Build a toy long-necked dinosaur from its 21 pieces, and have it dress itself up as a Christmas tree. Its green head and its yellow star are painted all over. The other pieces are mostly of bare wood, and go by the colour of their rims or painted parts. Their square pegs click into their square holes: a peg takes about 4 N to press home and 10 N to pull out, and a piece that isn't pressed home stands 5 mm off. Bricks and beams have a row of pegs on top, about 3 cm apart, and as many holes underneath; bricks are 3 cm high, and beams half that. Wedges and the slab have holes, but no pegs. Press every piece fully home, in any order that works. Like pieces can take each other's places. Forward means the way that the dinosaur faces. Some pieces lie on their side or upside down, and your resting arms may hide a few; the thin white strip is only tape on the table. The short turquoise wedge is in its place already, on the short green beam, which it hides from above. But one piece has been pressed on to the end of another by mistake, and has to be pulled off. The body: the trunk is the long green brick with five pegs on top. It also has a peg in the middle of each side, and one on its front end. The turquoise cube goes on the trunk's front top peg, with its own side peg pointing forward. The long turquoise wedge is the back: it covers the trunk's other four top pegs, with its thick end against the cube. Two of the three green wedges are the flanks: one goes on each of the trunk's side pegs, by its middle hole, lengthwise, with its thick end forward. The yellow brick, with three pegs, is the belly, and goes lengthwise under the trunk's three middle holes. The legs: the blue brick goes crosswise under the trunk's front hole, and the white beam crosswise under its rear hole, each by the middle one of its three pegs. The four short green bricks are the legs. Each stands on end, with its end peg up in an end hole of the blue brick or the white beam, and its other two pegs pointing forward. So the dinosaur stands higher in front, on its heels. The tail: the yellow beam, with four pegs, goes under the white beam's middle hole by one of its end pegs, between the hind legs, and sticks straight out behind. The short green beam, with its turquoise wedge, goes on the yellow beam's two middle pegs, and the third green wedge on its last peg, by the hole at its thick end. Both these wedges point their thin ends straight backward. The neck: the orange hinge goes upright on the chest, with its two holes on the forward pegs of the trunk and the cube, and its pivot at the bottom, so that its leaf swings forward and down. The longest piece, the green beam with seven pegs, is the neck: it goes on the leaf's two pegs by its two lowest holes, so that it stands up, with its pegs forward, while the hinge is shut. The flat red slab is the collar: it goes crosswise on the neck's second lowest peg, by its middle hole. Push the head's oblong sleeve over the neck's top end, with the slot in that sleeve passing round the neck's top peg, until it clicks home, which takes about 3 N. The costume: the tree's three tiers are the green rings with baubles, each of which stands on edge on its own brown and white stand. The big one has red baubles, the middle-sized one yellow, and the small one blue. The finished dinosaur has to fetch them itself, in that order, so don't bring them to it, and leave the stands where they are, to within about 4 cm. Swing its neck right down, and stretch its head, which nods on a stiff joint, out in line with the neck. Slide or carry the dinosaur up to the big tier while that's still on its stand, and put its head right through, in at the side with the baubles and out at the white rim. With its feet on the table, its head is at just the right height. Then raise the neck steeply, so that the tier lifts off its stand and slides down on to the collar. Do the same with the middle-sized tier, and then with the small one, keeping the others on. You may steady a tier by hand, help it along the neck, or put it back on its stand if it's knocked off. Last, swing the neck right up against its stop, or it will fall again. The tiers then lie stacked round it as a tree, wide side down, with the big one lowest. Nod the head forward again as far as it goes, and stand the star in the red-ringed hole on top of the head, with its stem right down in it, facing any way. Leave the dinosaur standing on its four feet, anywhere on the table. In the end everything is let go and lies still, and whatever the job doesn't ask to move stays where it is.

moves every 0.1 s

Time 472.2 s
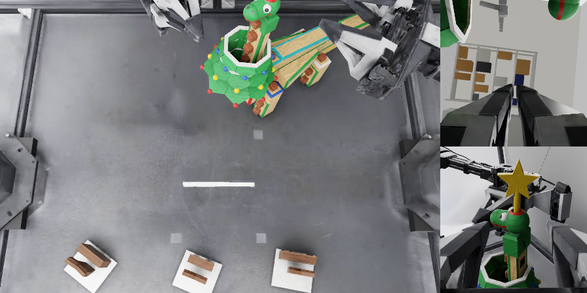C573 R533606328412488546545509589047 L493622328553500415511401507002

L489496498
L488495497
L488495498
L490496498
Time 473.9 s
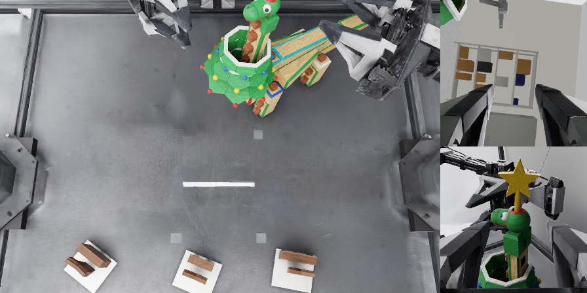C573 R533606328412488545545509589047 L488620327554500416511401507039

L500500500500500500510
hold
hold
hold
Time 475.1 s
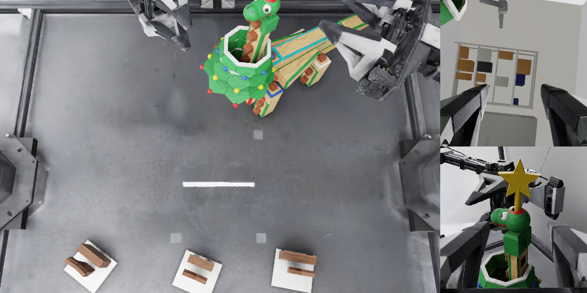C573 R533606328412489545545509589047 L488620327554500416511401507045

hold
hold
hold
hold
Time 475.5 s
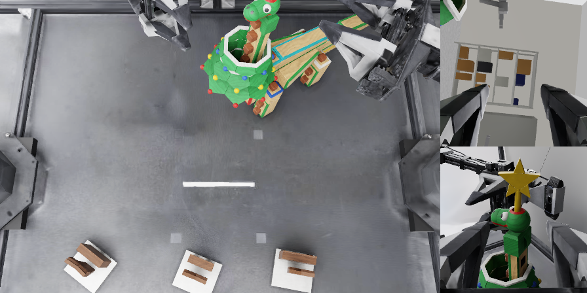C573 R533606328412489545545509589047 L488620327554500416511401507045

done
